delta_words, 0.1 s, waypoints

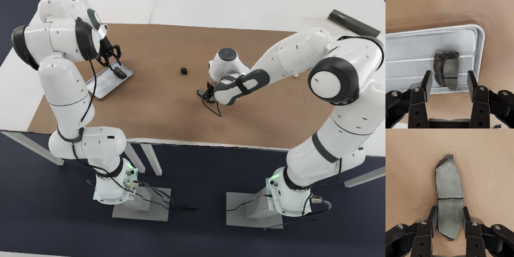R 92 953 669, -13 98 11, 65 0 76, 36. L -414 929 851, 26 93 -26, 72 -1 70, 51. Camera 969, 1 89 45, 100 -1 0

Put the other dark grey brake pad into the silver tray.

R up 35 tipaway 0 close 36 L right 80 up 40 near 30 ccw 11 close 1
